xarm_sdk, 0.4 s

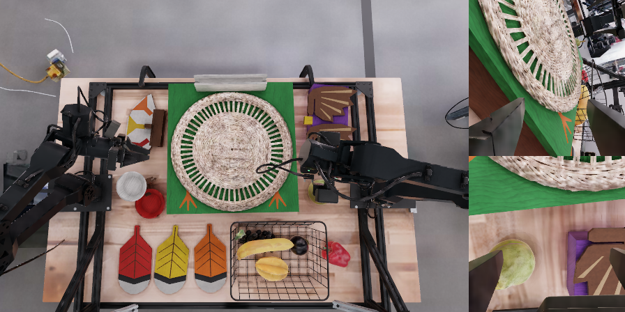R 64 -238 171, 5 10 -99, 100 -7 4, 79. L 104 245 163, -11 -94 -33, -44 -25 86, 45. Camera -2 -3 920, 13 -1 -99, 0 -100 1
right.set_servo_cartesian([63.7, -238.4, 170.9, 177.4, -6.2, 86.3])
right.set_gripper_position(842)
left.set_servo_cartesian([103.9, 245.3, 162.8, 111.1, -22.4, -15.3])
left.set_gripper_position(481)

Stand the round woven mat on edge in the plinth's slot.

right.set_servo_cartesian([87.4, -230.8, 165.6, 177.5, -4.8, 88.5])
right.set_gripper_position(850)
left.set_servo_cartesian([111.2, 246.5, 152.6, 109.5, -18.4, -13.5])
left.set_gripper_position(490)
